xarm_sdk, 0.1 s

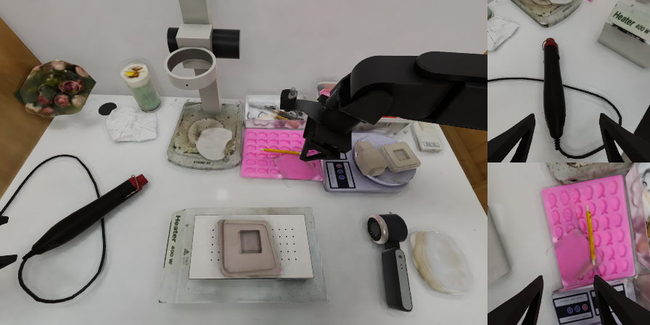R 473 -108 113, 6 29 -95, 97 -25 -1, 54. L 281 392 141, 42 -55 -72, -79 -61 1, 69. Base. Camera 218 25 485, 50 0 -87, 0 -100 0
right.set_servo_cartesian([472.5, -108.3, 113.5, -179.1, -17.5, 75.5])
right.set_gripper_position(459)
left.set_servo_cartesian([281.3, 391.7, 140.7, 179.5, -43.8, -52.0])
left.set_gripper_position(588)
base.move(0.0, 0.0, 0.0)

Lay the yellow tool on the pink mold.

right.set_servo_cartesian([455.4, -125.9, 133.4, -179.3, -20.1, 74.4])
right.set_gripper_position(513)
left.set_servo_cartesian([281.3, 391.8, 140.5, 179.5, -43.8, -52.0])
left.set_gripper_position(591)
base.move(0.0, 0.0, -0.1)
